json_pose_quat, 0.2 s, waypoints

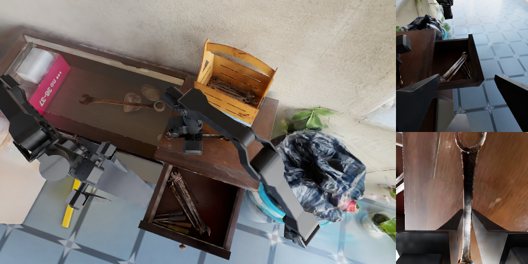R 203 25 39, -2 -4 -100, 96 27 -3, 11. L -57 174 178, -8 -76 -65, -99 11 -1, 86. Camera -97 -82 881, 35 11 -93, 31 -95 0
{"right": {"position": [0.203, 0.025, 0.039], "rotation": [0.003, 0.602, 0.798, -0.021], "gripper": 0.011}, "left": {"position": [-0.057, 0.174, 0.178], "rotation": [0.308, 0.604, -0.678, 0.283], "gripper": 0.086}}

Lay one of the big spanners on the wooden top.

{"right": {"position": [0.222, 0.030, 0.023], "rotation": [0.003, 0.593, 0.805, -0.022], "gripper": 0.000}, "left": {"rotation": [0.307, 0.604, -0.679, 0.282]}}
